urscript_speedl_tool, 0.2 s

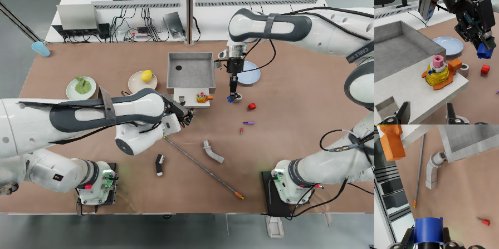R 217 675 398, 2 67 -74, 24 72 66, 34. L -3 646 327, 53 53 66, 78 0 -63, 42. Camera 937, -1 94 35, 100 1 0

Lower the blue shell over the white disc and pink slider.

speedl(in_tool([0.045, -0.071, -0.037, 0.01, -0.04, 0.72]), a=5) # right
rq_move(255) # right
speedl(in_tool([0.000, 0.000, 0.000, 0.00, 0.00, 0.00]), a=5) # left
rq_move(128) # left
